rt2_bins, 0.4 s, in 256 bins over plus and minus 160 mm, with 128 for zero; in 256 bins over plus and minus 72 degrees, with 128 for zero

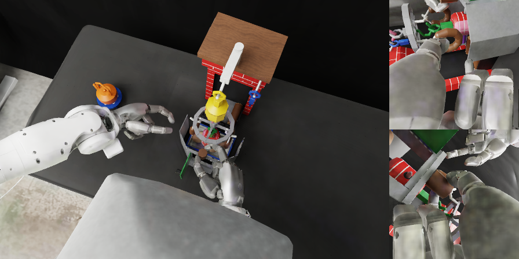R 371 18 140, 48 80 -35, -86 51 -1, 24, tips -45 -82 194, -44 -112 195, -22 -77 96, -3 -81 91, 17 -87 82. L 418 129 148, -5 -95 -31, 72 18 -67, 39, tips -44 79 196, -44 128 196, -17 82 97, 2 84 90, 22 86 82. Camera 197 -12 875, 30 9 -95, 28 -96 0

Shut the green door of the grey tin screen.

0 128 128 128 128 128 128 255 128 128 128 128 128 128 128 128 128 128 128 128 128 128 128 111 128 105 111 172 149 255 136 143 120 135 108 120 128 128 128 128 128 128 128 128 128
